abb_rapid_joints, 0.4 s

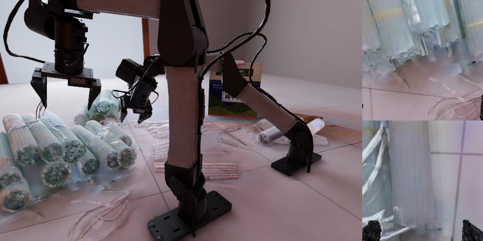R joints 47 145 142 -59 12 54, 433 194 108, 47 20 -86, -11 -95 -28, 65. L joints 35 90 98 -80 2 46, 271 408 241, 27 15 -95, -17 -96 -20, 93. Camera -311 456 383, 78 -52 -34, -55 -83 0
T_ROB_R: MoveAbsJ [46.8,144.7,142.4,-58.7,12.4,53.7], vmax, fine, tool0;
T_ROB_R: g_MoveTo 65.2;
T_ROB_L: MoveAbsJ [35.3,89.9,97.8,-79.6,2.3,46.2], vmax, fine, tool0;
T_ROB_L: g_MoveTo 93.4;

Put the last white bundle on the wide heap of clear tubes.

T_ROB_R: MoveAbsJ [47.9,147.1,144.6,-55.9,11.8,53.0], vmax, fine, tool0;
T_ROB_R: g_MoveTo 66.2;
T_ROB_L: g_MoveTo 94.0;
